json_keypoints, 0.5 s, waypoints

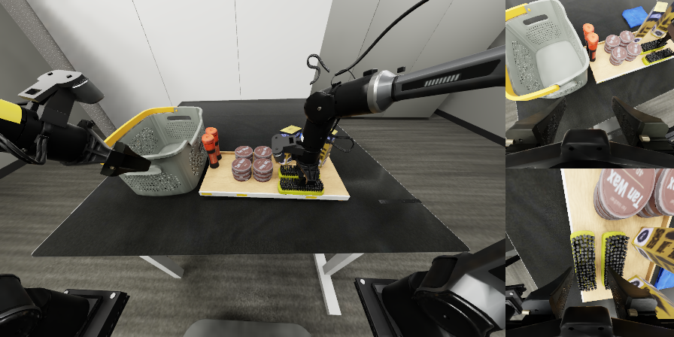R 297 -183 106, 10 -2 -99, 99 -13 10, 60. L 222 222 251, 55 -24 -80, -41 -91 0, 83. Camera -22 -24 439, 73 -2 -68, -4 -100 -1
{"right": {"points": [284.5, -180.8, 225.6, 257.3, -177.3, 102.2, 336.1, -188.0, 110.4]}, "left": {"points": [156.2, 251.6, 347.0, 200.7, 175.2, 250.9, 242.7, 269.2, 250.8]}}

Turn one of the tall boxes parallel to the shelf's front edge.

{"right": {"points": [286.2, -198.6, 310.5, 273.9, -163.4, 189.6, 331.6, -219.5, 194.2]}, "left": {"points": [156.2, 251.6, 347.1, 200.5, 174.7, 251.1, 243.0, 269.7, 251.0]}}
